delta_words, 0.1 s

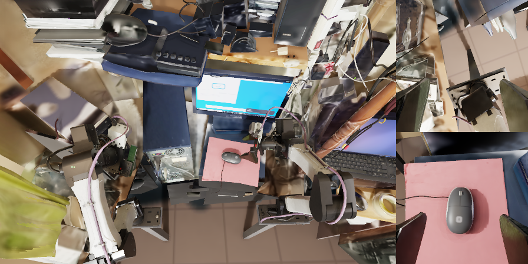R 188 870 435, -90 39 21, 24 2 97, 87. L -273 714 303, 20 82 54, 93 1 -36, 83. Camera 1002, -1 86 51, 100 1 0

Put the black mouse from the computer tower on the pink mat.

R up 8 away 2 tipaway 1 open 1 L right 0 tipaway 0 open 1
